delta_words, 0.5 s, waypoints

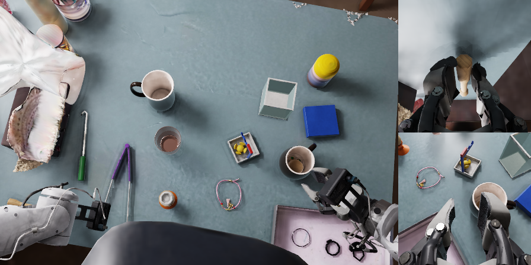R 247 887 102, -69 50 53, 61 1 79, 31. L -364 1017 36, -33 94 7, -18 0 -98, 18. Camera 1039, 0 97 23, 100 0 0

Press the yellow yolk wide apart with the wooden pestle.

R right 0 tipaway 0 open 1 L right 2 down 7 tipaway 0 close 18
